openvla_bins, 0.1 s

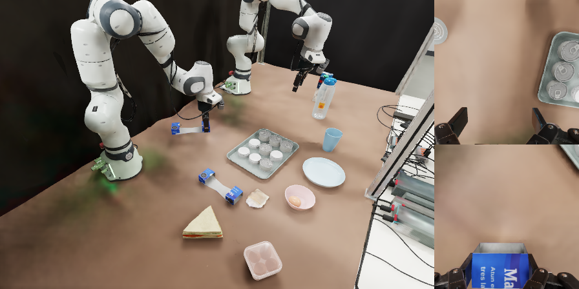R -62 -96 1255, 0 78 62, 11 62 -78, 70. L 428 -302 1226, -10 72 68, -55 53 -64, 87. Camera 801, 0 -77 -64

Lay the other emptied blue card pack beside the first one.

133 134 121 128 133 132 88 128 128 128 128 128 128 255
